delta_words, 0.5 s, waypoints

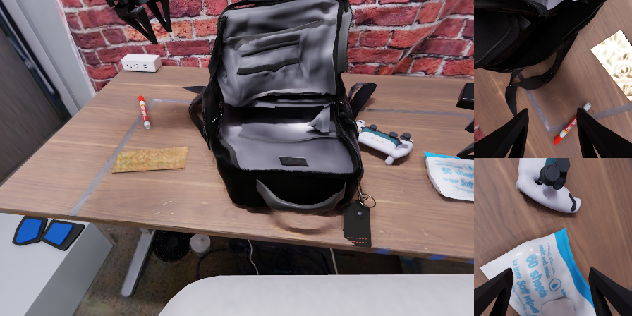R 472 319 359, -9 88 47, 52 -36 78, 67. L -164 166 537, 32 94 8, -53 25 -81, 44. Base. Camera 440, 0 71 70, 100 0 0

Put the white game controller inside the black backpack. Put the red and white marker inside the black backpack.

R left 36 up 3 away 37 tipnear 3 cw 1 tipleft 5 open 7 L left 38 down 55 away 2 tipaway 9 cw 9 tipleft 13 open 1 B500500500
